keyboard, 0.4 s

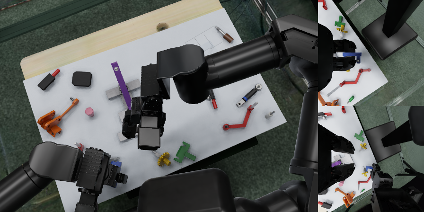R -43 893 168, -13 95 -29, -99 -13 3, 38. L -127 984 57, 11 99 -1, -97 11 22, 14. Camera 1046, 1 96 28, 100 -1 0

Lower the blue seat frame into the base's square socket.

R> a36 r27 w20 q3 j9 x1 L> a14 r24 w17 i3 e9 l4 x14
